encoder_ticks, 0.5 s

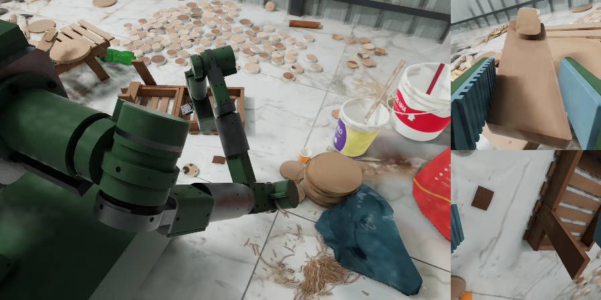R joints 136 -74 -122 -105 39 109 -89, 454 -183 216, 34 20 -92, 66 64 38, 86. L joints -71 -74 122 -127 69 69 -54, 460 476 263, 85 48 -21, 42 -86 -29, 41. Camera -185 -581 910, 59 30 -75, 44 -90 0
3590,1211,661,848,2490,3291,1040,86,1238,1209,3433,604,2830,2838,1429,41

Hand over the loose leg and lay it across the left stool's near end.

3529,1370,720,900,2584,3310,952,86,1218,1052,3260,597,2851,3008,1332,0
